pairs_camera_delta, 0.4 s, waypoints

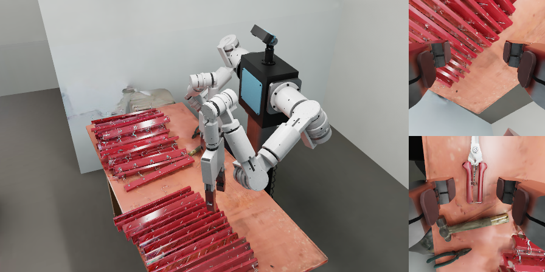R 45 85 2064, 0 83 56, -84 30 -46, 85. L 51 265 1550, 7 79 60, 38 -58 72, 102. Camera 1298, 0 -83 -56

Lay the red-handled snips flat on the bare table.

R: position x=+15 y=+30 z=+3 rotation rx=-0.1 ry=+0.0 rz=+0.8 grip=-1 | L: rotation rx=+0.0 ry=+0.0 rz=+0.0
